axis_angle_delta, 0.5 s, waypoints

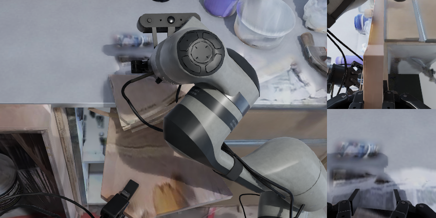R 303 -115 12, 59 5 -81, 8 -100 0, 57. L 24 -50 -40, 82 -58 0, 0 0 -100, 23. Camera -250 -2 696, 53 -15 -83, -8 -99 13

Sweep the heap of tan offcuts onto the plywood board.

right position: -3.5 0.2 -0.2; rotation: 0.09 0.60 -0.80 0.1; gripper: 5.6
left position: 0.0 0.0 0.0; rotation: -0.20 0.13 -0.97 0.7; gripper: 0.0
